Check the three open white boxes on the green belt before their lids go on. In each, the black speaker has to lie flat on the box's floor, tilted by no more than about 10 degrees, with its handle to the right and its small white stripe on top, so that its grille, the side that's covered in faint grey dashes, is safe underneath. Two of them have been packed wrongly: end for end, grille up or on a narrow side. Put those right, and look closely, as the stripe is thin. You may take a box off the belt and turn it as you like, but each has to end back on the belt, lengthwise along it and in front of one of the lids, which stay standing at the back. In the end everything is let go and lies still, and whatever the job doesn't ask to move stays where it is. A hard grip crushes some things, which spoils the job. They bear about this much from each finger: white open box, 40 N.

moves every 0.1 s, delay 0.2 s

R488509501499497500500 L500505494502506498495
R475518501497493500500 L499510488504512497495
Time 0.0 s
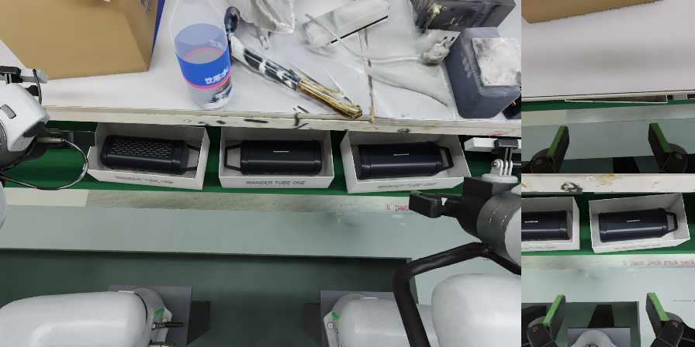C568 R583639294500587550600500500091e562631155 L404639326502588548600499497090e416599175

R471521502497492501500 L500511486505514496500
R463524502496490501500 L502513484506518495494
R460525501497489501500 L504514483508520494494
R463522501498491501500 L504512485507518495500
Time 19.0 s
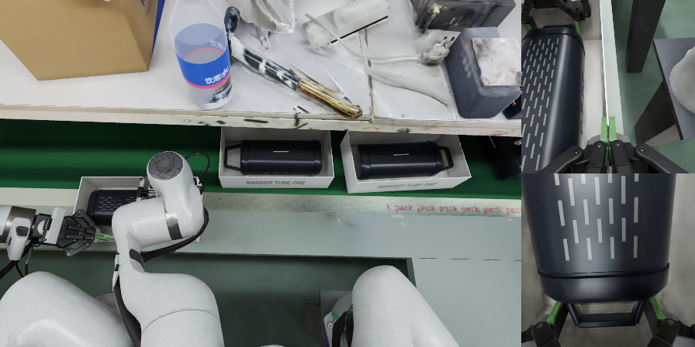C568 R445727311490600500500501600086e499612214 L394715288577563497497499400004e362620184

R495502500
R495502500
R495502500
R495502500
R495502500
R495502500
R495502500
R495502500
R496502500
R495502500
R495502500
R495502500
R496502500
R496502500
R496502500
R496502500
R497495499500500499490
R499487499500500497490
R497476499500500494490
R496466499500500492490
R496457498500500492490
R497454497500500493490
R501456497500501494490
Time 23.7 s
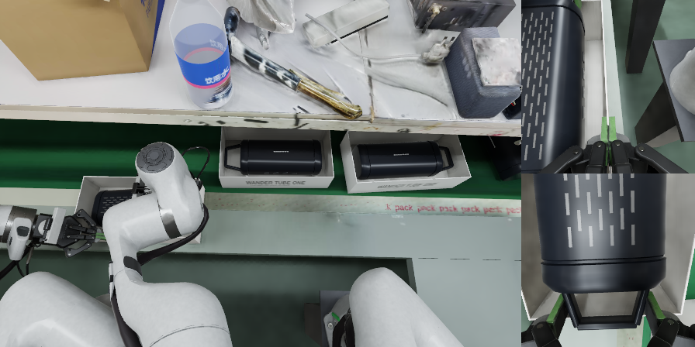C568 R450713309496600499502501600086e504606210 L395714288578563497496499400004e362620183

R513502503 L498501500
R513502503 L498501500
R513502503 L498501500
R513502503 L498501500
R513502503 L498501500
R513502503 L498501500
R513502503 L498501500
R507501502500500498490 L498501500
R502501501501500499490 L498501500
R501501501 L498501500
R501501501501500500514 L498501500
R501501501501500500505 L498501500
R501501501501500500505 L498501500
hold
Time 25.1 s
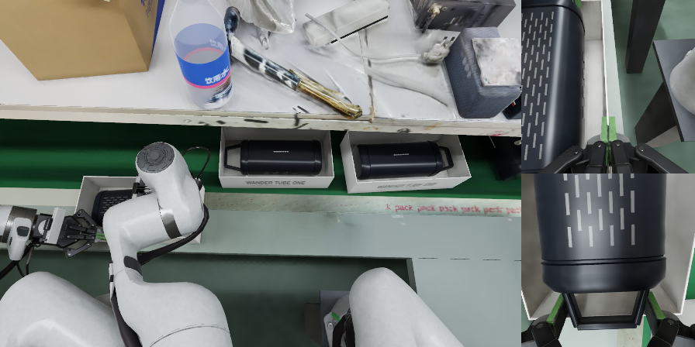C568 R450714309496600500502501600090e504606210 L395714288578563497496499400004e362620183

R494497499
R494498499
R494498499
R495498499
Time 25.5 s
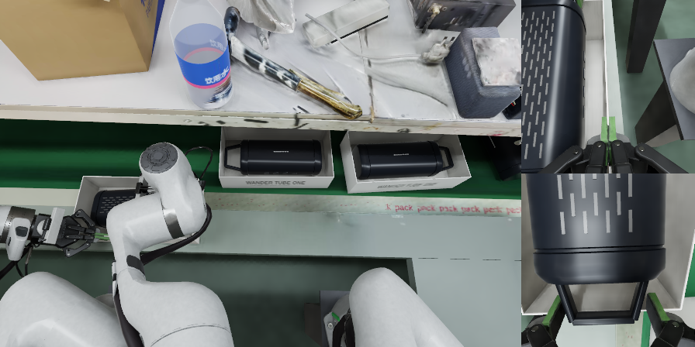C568 R451714310496600500502500600091e504606209 L394714288578563497497499400004e362620183

R495498499
R496498499
R497498500
R496497500499501507500
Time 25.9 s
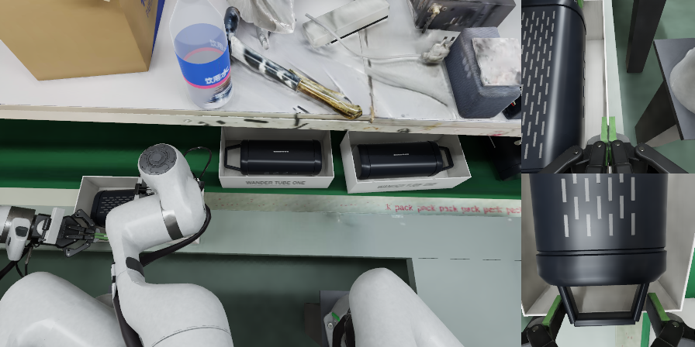C568 R451714309496600500501500600091e505606209 L394714288577563497497499400004e362620183

R495495500499501514500
R495495499499500521500
R498495498499499526500
R497495498499499528500
R497494497498499529500
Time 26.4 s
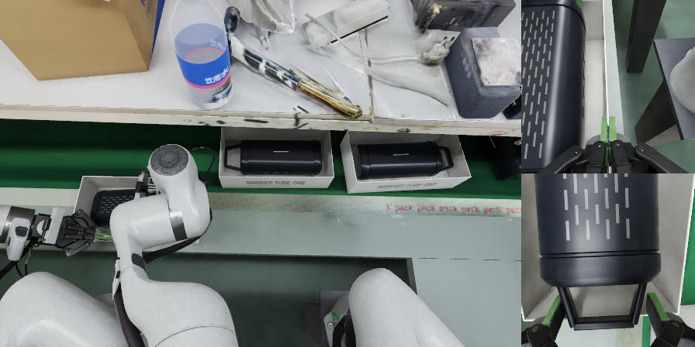C568 R449713310482598502502499600091e507602210 L394714288577563497497499400004e362620183

R496494497498499529500
R495494496498499530500
R494495497499499528500
R494496498499498527500
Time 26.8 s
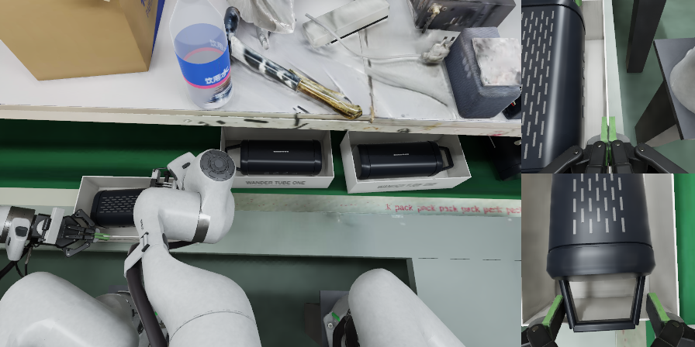C568 R447713310455589502503499600091e512596213 L394714288577563497497499400004e362620183

R496496499500498521500
R496497499500498516500
R496497498500498511500
R496497497500498507500
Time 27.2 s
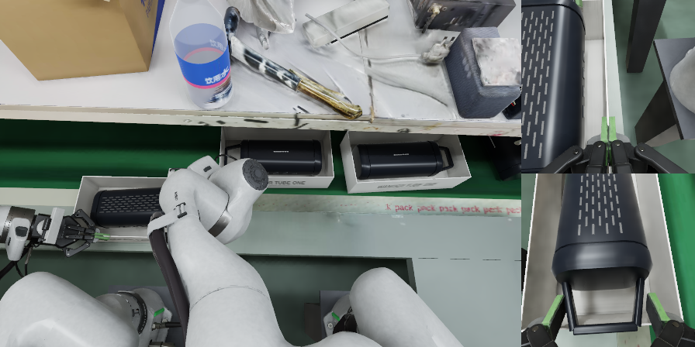C568 R446712310437578503504499600091e515591218 L394715288577563497497499400003e362620183

R497498497500497505500
R498498498500497504500
R498499498500498504500
R499499500500498503500
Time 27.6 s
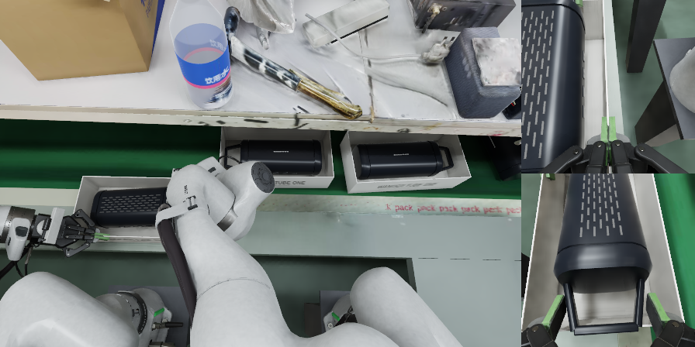C568 R445712309435576503503499600091e516590220 L394715288577563497497499400003e362620183

hold
hold
hold
hold
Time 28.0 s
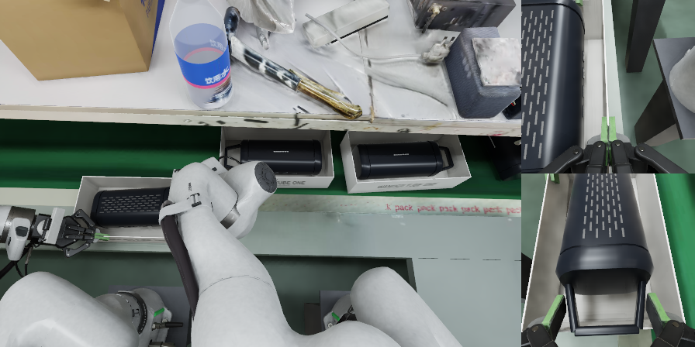C568 R445712310433574502501499600091e516590220 L394715288577563497497499400003e362620184

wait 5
R498499500
R496497500
R496498500
R497498500
R497498500499500500460
R497498500499500500460
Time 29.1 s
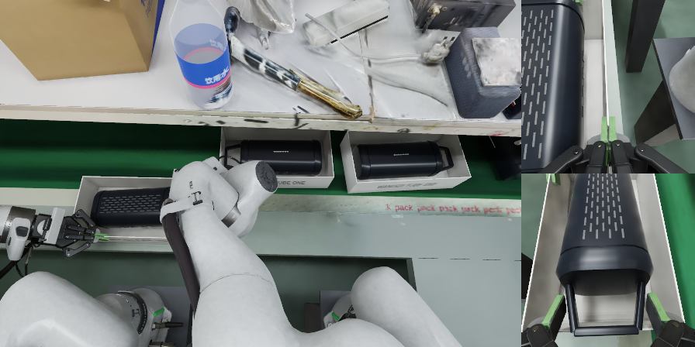C568 R445712309432574501501499600091e516590221 L394715288577563497497499400003e362620184

R497498500499500500460
R497498500499500500460
R497498500499500500460
R497498500499500500460
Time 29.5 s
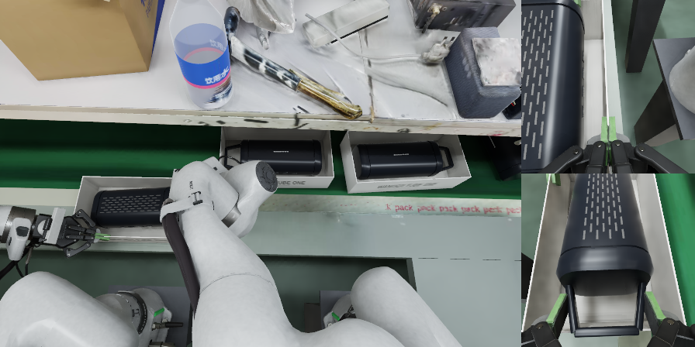C568 R445712309432574501501499600086e516590221 L394715288577563497497499400003e362620184

R497498500
R497498500
R497498500
R497498500
R494489500498501504490
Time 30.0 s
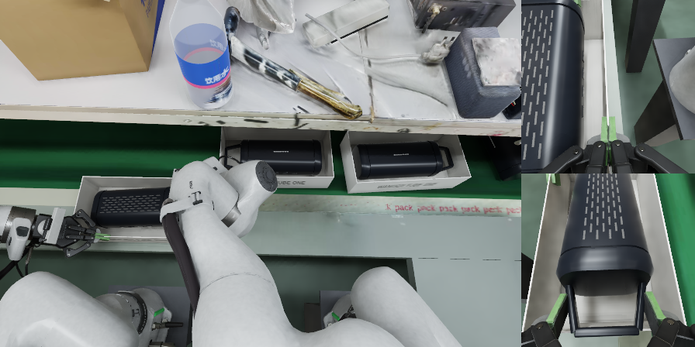C568 R445712309432574501501500600086e516590221 L394715288577563497497499400003e362620184

R490480500496502508490
R487473500492505511490
R485467500488508513490
R485466500484512514490
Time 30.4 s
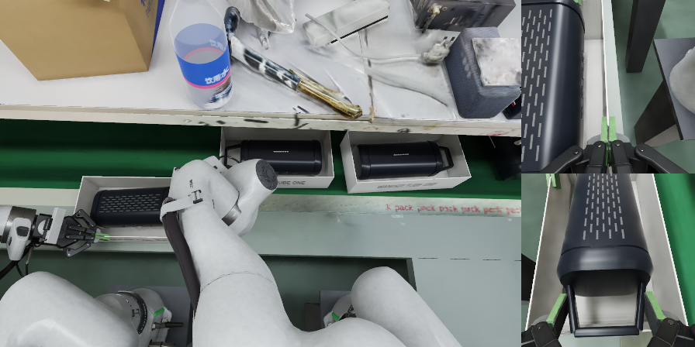C568 R444710309431572499503504600086e517589222 L394715288577563497497499400003e362620184

R486467500482514514490
R488472501480516513490
R491477501479517511490
R493481502479518510490
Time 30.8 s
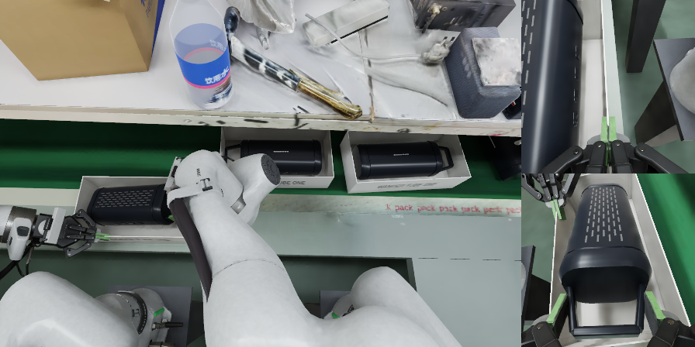C568 R440703309424565497513521597086e520586225 L394715288577563497497499400003e362620184

R494483501480519509490 L498499500
R495485501479518508490 L498499500
R496487500479518508490 L498499500
R497489500478517507490 L498499500
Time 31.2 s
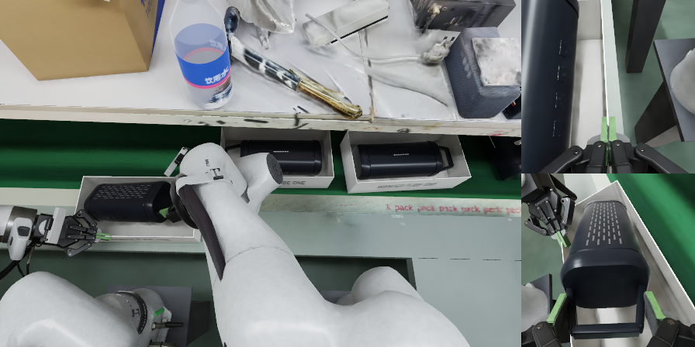C568 R438698309419558498527541587085e523583228 L395715288577563497497499400003e362620184

R497489499478517507490 L498499500
R498490499477517506490 L497499499
R498491499477518506490 L497499499
R498492499477518506490e511493508 L497499499
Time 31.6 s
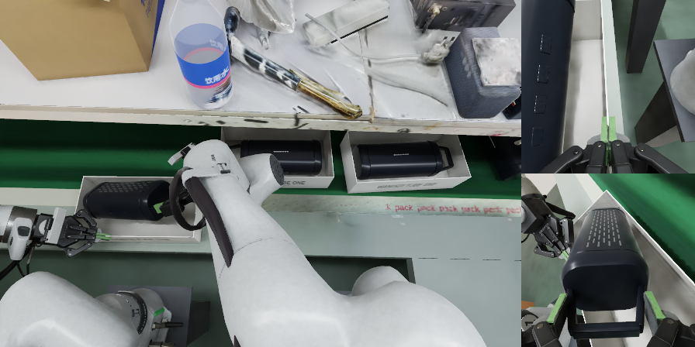C568 R436696309416554498537559571085e525582229 L395715288577563497497499400004e362620184

R499494499477518506490 L497499499
R499496498477518506490 L497499499
R499498498477518506490 L497499499
R500499498477518506490 L497500499
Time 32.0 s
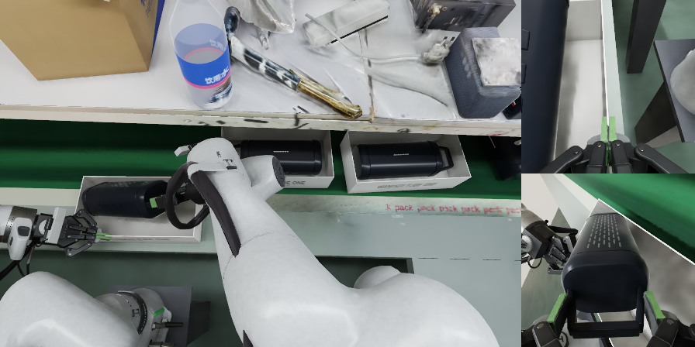C568 R435694309414550500544575550085e527581231 L395715288578563497497499400004e362620184

R500499498478518506490 L497500499
R500500498478519506490 L498500499
R500500497479520506490 L498500499
R500501497479520506490e506496501 L498500499
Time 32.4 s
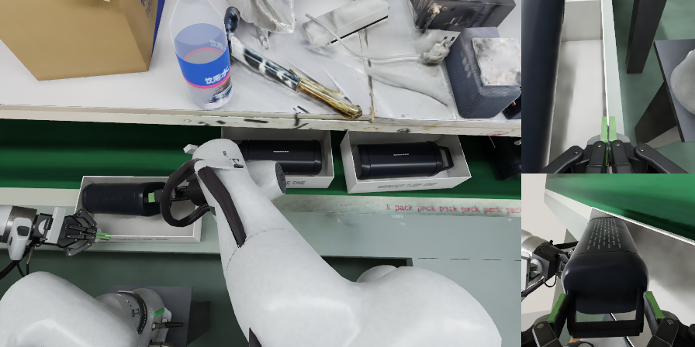C568 R434694309412547504546585524085e527581232 L394715288578563497497499400004e362620184

R500501498479520505490e506497500
R500501499479519505490
R500501499479519505490
R500500500500500500490
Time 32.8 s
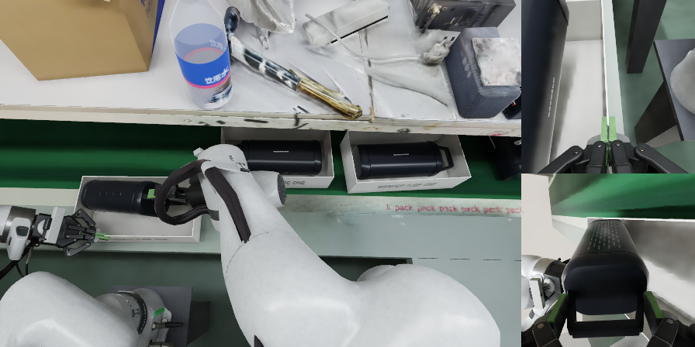C568 R433694309411544509544590502085e527580232 L394715288578563497497499400004e362620184

R500500500500500500490
R501500500504497499490
hold
hold
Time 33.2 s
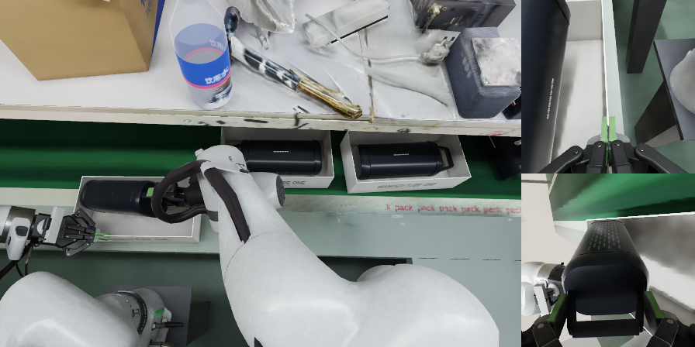C568 R433694309411544509544590496085e527580232 L394714288578563497497499400004e362620184

hold
hold
hold
hold
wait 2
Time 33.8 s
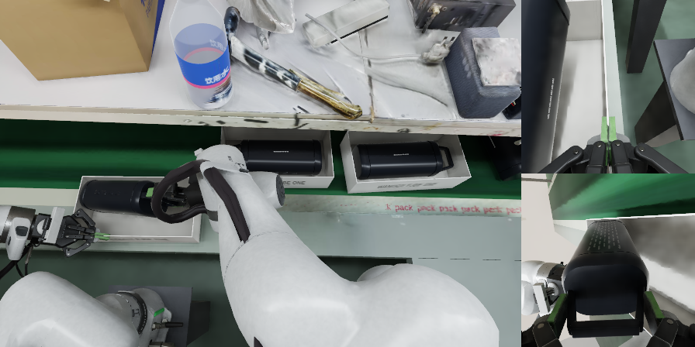C568 R433694309411544509544590498085e527580232 L394714288578563497497499400004e362620184

hold
hold
R503501500498502501490
R503501501496504501490
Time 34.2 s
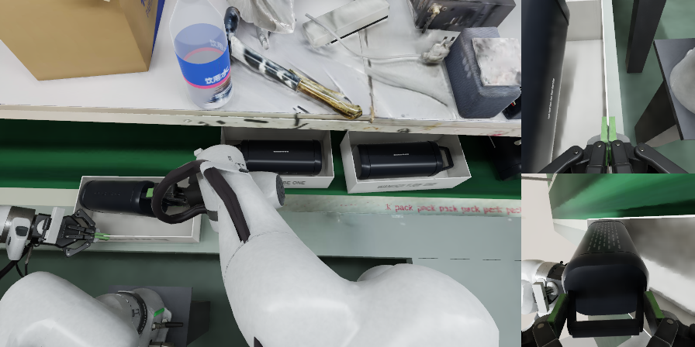C568 R433694309411544509544590499085e527580232 L394715288577563497497499400003e362620184

R504502501494506501490
R505502501492508502490
R505502501491509502490
R506502501490510502490
R506501502489510502490
R506501502487511502490
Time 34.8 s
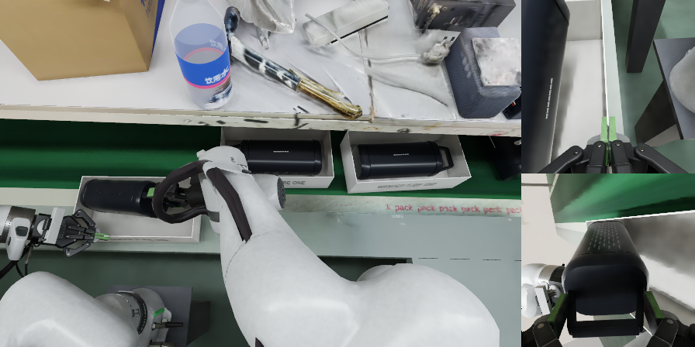C568 R433694309410543511542590492085e528580232 L394715288577563497497499400003e362620184

R505501502486512502490
R505500503485512502490
R505501502483513502490
R504501502482514502490
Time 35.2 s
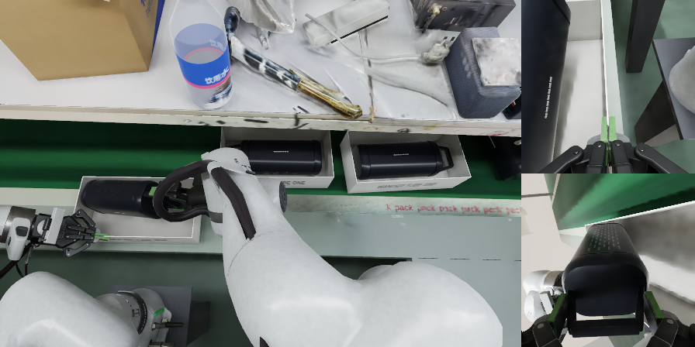C568 R434695309410542513540590482085e529580233 L394715288577563496496499400003e362620184

R504502502481515502490
R504503502480516503490
R504504502479517503490
R504505501478517503490e501500499
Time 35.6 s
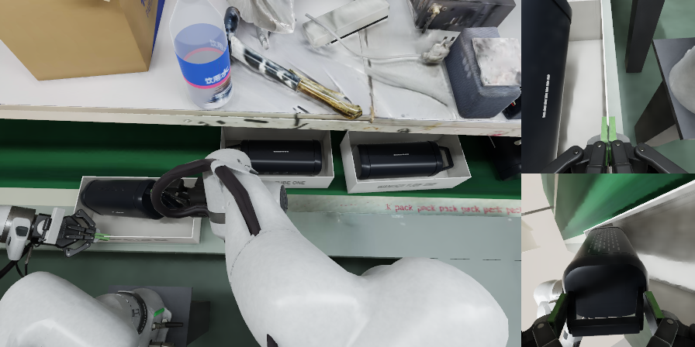C568 R434695309411543516536587466085e530579234 L394714288577563496496499400003e362620184

R503506501477518502490e500500498
R503507501477518502490
R502509500477518501490
R502511499477518501490
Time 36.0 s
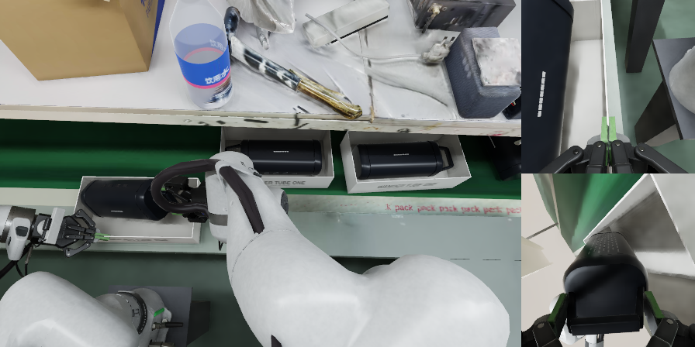C568 R435696309412543520527580447085e530579234 L394714288577563496496499400003e362620184

R501512499477518500490
R501514500477518500490
R500514499476518499490
R499515499476517498490
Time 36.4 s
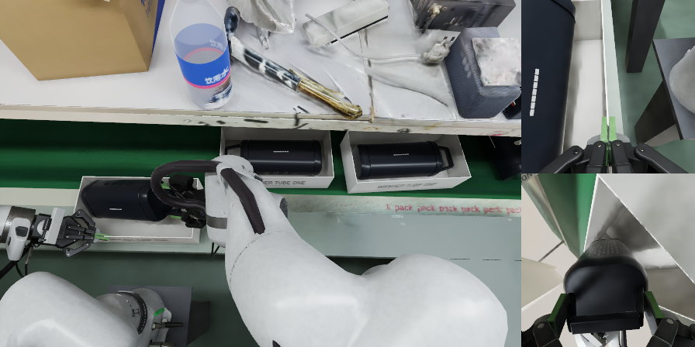C568 R436698309414546524517569430085e530579234 L394714288577563497496499400003e362620183

R498515499477517496490
R497515500478517495490e486508492
R496516500478516494490e485509491
R496517501478516493490
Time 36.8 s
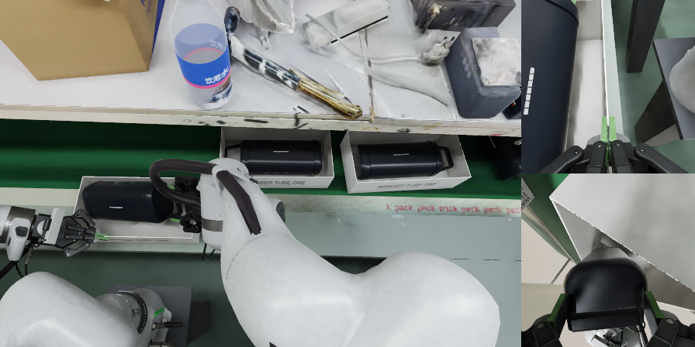C568 R437701309418552526507552415085e529579234 L394715288577563497496499400004e362620183

R497519502479515491490
R497520502479514490490
R497521502480513488490
R496522501481512487490
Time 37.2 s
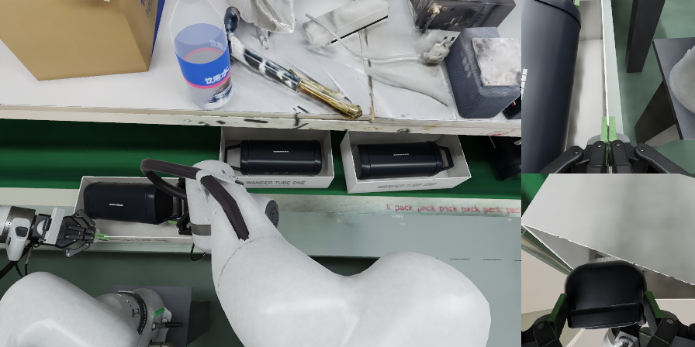C568 R437704308424561524497534406085e528580235 L394715288577563497496499400004e362620183

R495522499483511487490
R495522498484510487490
R494521498487509486490
R494520498489507486490
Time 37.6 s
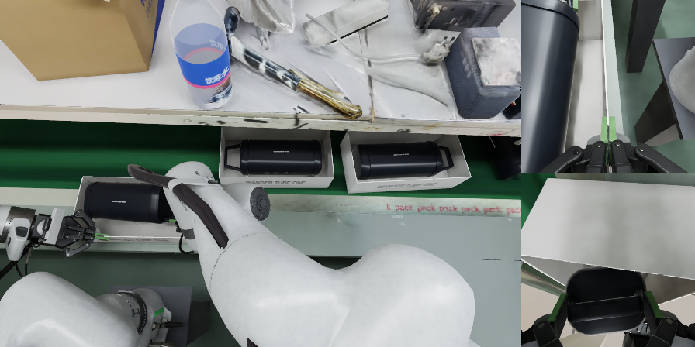C568 R439707309433572518491517402084e526581236 L394715288577563497497499400004e362620183

R493518498491506485490
R492517497493506485490
R491517497493505485490e479513490
R491517497494505485490
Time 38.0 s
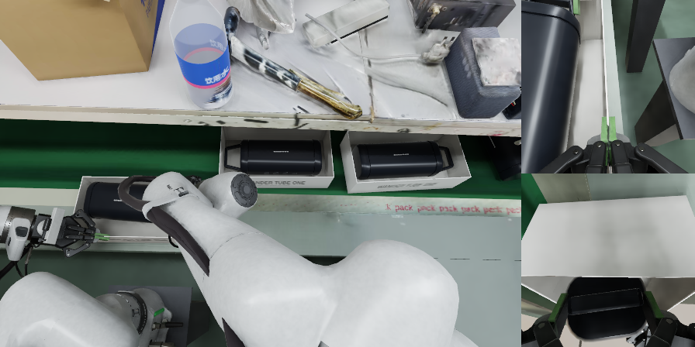C568 R439711309444582512489507401084e524582237 L394715288577563497497499400004e362620183

R491518497495504484490
R490519497495504482490
R490521497496503482490
R490522496497502482490
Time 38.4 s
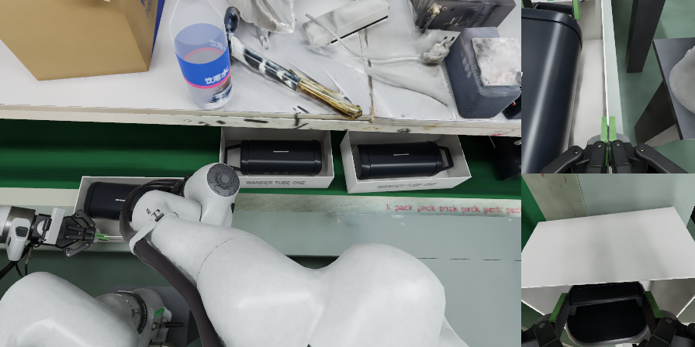C568 R440714309457590508487502401083e521584236 L394715288577563497497499400004e362620183

R489523497498502484490
R488522497500501487490
R487519498501501490490
R489514499501502493460
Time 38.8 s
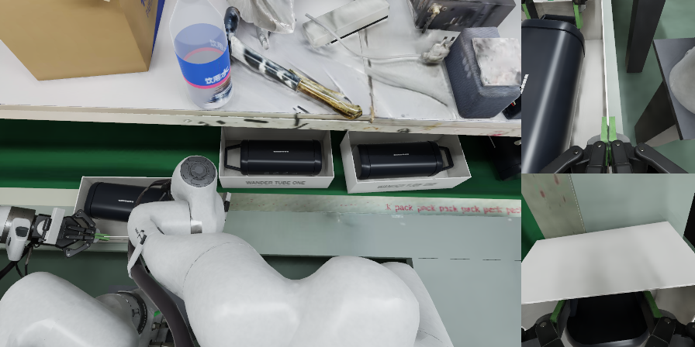C568 R441719308471596503487500401078e517588234 L394715288577563497497499400004e362620183

R496515501501502494460
R500516500500503494460e483516488
R500500500500500500460
R500500500500500500460
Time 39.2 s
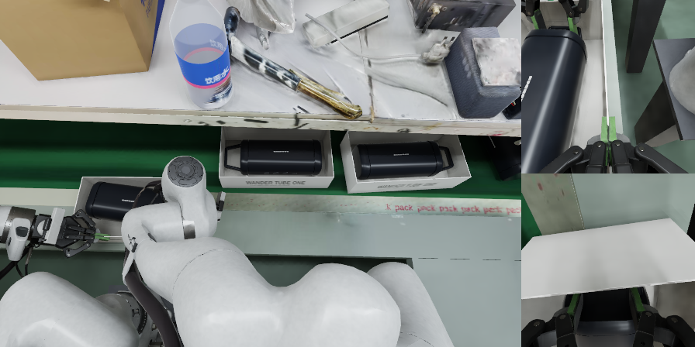C568 R439720308473596503488500401050e514590232 L394715288577563497497499400004e362620183

R500499500500500501460
R499501497499501500467
R499502495499501500478
R499502495499501500488e501499501
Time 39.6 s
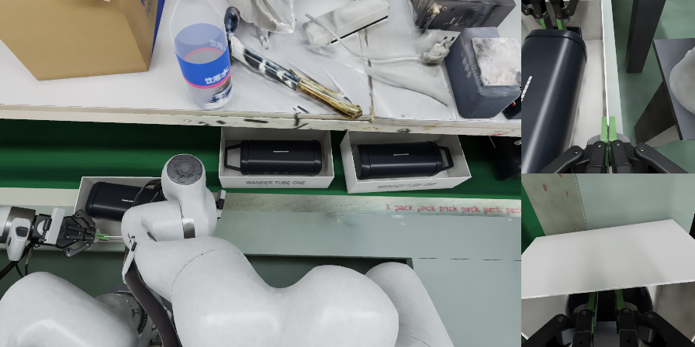C568 R439720309474596504488501401012e513590232 L394715288577563497497499400004e362620183

R499503495
R499503495e498502496
R499503495e498502496
R499502495
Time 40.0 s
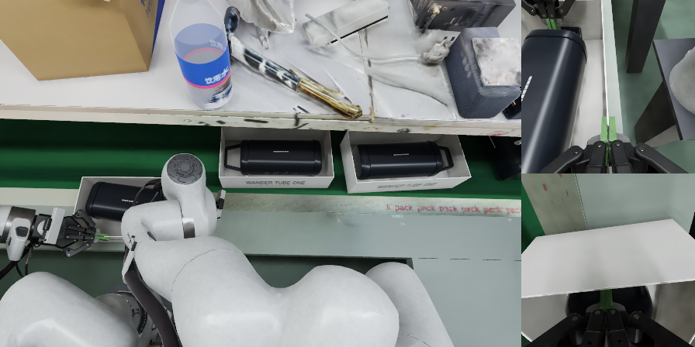C568 R439720309473596504488501401000e514590232 L394715288577563497497499400004e362620183

R499502495
R501489495500501500514
R503476496500500500511
R505463498500501500518
R507453502500501500509
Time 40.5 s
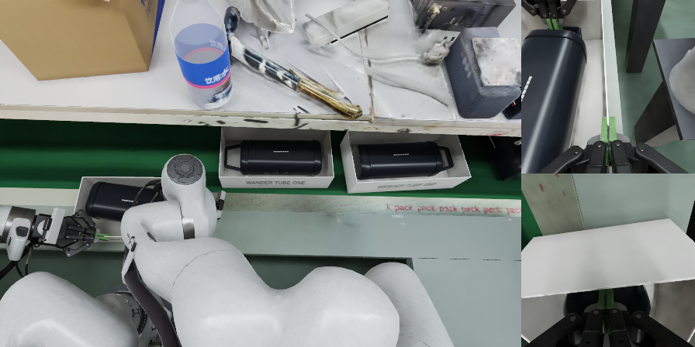C568 R439719308474596503488500401013e515589231 L394715288577563497497499400003e362620183

R510450503501502499516 L500494504498500500496
R514451503503503499509 L499488509495500501496
R524462501507506495510 L499483513492500501496
R531472500510509492500e526488472 L497480517490500501496
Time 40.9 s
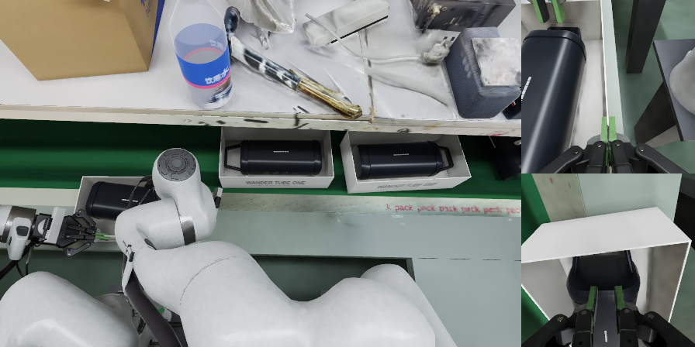C568 R438706309474596506487502401031e521585227 L395714288578563496497498400004e361620185

R540478500514512488505e520497455 L494482524492501501496
R546480502517513486500 L492486529494501501496
R551480507519513485506 L491490535496500501496
R553478512519512486500 L490492540
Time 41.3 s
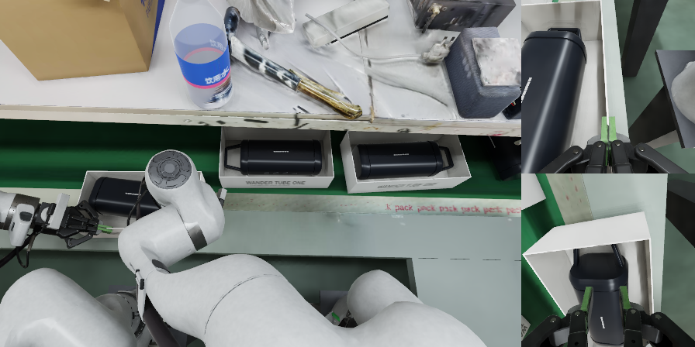C568 R446697306483597514479510403036e529581220 L397711294578562491496490401004e356618192

R551477515519511487500 L490494541
R552475517518509487500e501532430 L489495541
R554473517517509488500e501535432 L489496541500497500496
R556470517517508488500 L489496542501497499496
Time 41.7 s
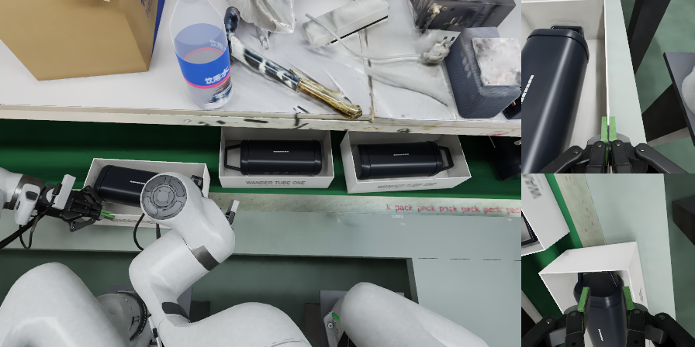C568 R459693304495597526472523407040e532584205 L397710304576563488495487401004e349618202

R544475515514507491500 L489495533501496499496e485514518
R543474513513506492506 L489495535501496499496
R545474512512505492506e505533455 L489494537502496499496
R551472512512505491505e507534455 L489493542502495498496
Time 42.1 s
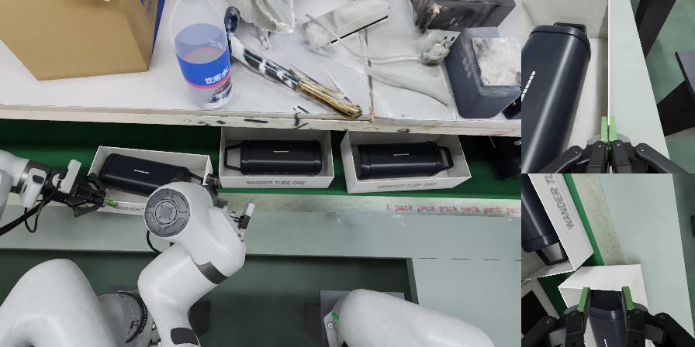C568 R470688306505594534469534411042e534591191 L398710313576564487494486401004e345619212

R543475511511504492500 L489493537502495498496
R544474511511503492500 L489493539502496498496
R547473510510502492500 L489494540503496498496
R553470511510502491500 L489494543503496497496
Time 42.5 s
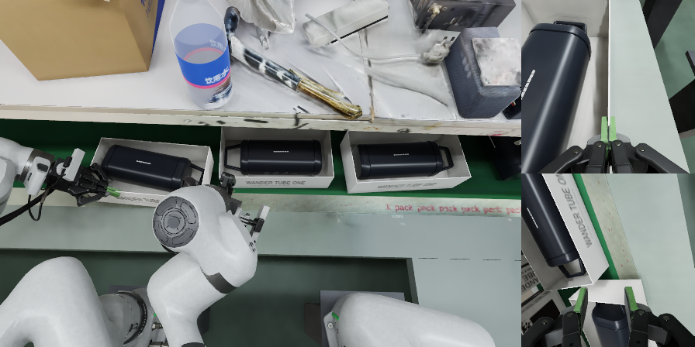C568 R480683306512591539467540415047e536596183 L398711321575565487495486401004e342620219

R544474510508501492500 L489494537503495497496
R545474509508501492505 L489495534503495497496
R547473508507500492505e510527474 L489496531504496497496
R553471509508500491500 L489497530505496497496
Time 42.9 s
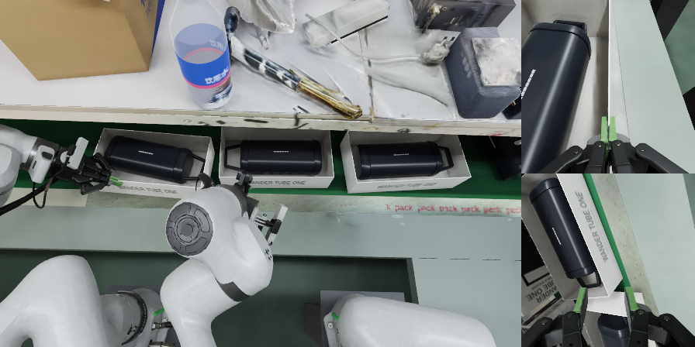C568 R491677307517589542467546418048e539601176 L398711329575565488495487401004e340622225

R544474508507500493500 L488496526505496497496
R545474507507500493500 L488498522506496498496
R548473506507500492500 L488499519507496498496
R553471506507500492500 L488501517508496498496
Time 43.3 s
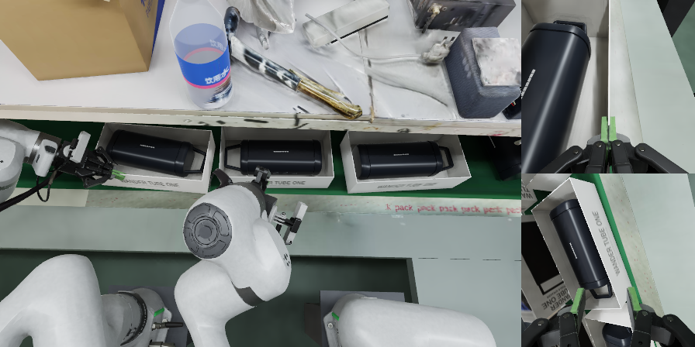C568 R502672307522587544468549419052e542606171 L399712333576564489496489401004e339624229

R544475506506499493500 L487501515508497499496
R545475505506499493506 L487502512508498499496
R547474505505499493506 L487502510508498499496
R553472505505499493500 L487503508508498500496
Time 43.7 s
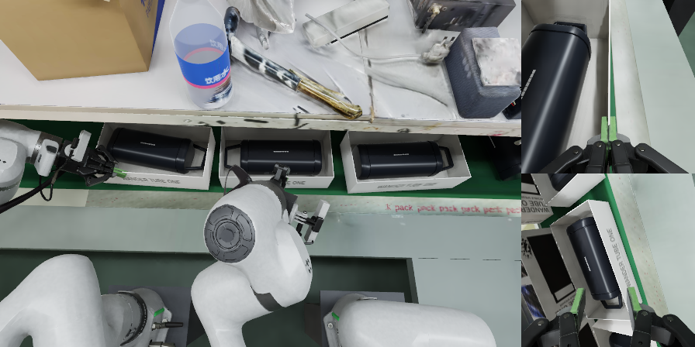C568 R513667308525585546470552420053e545610167 L399713335577564492497491400004e338625229

R544476504505499494500e504527484 L487502508508498500496
R545477503504498494500e504528484 L488501507507498500496e497517487
R548476503504498493500 L488501506506498500496
R554473503505498493500 L488501505506498500496
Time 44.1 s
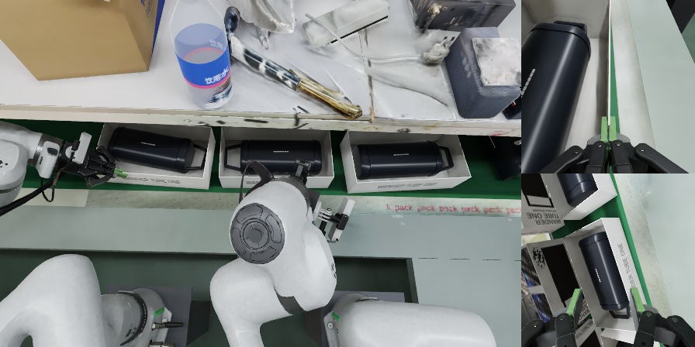C568 R523662308528584547472554421058e547614164 L399715335577564493497493400004e338627229

R546477503504498494500 L488502505505498500496
R547478502504498494505 L488502505505498500524
R549478501503497494505 L488502505505498500524
R554476500503497493500 L488502505505498500523
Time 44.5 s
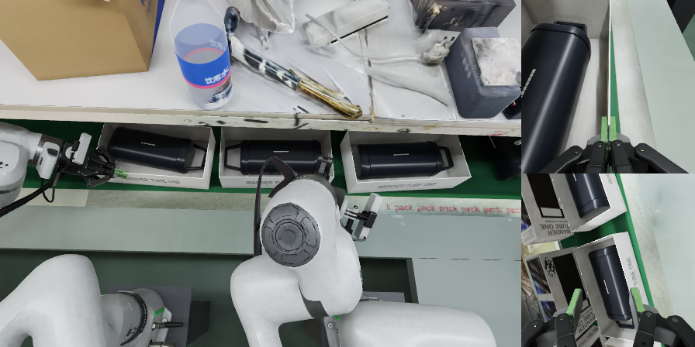C568 R534658308529582549475556421059e548619161 L399715335577563494497494400005e338628228

R545480500503498494500 L488502501504499500513
R546481500503497494500 L489501500503499500500
R549480499503497494500 L491500499
R556478499502496494500 L495499499
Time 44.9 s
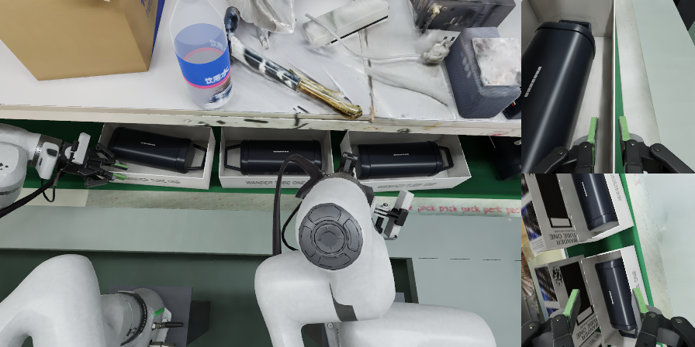C568 R545654307530582549479556420063e550622159 L397715337577564497499497400028e337630227

R547481499502497495500 L498499499
R549482499502497495505 L497491497500501499500
R551483498501496494505e500514495 L493483495
R557482497501495493500e499513496 L490475493499501497500
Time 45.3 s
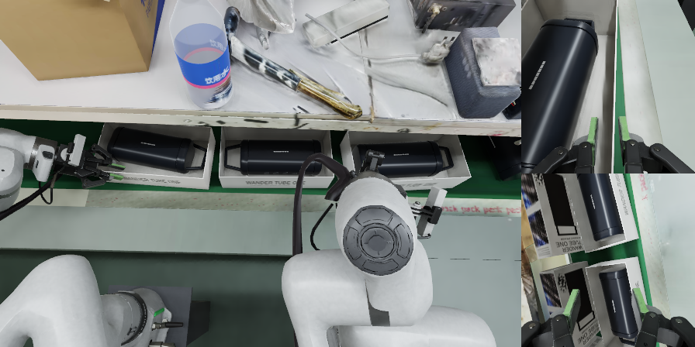C568 R556650307529581550483556419064e551625158 L396715337578563499500499400028e337631224

R547485497501496495500 L491477494499501497500
R547486496501495495500 L496477488500498498500
R550486496500495495500 L502479483500496500500
R557485495500494494500 L507477477500495501500
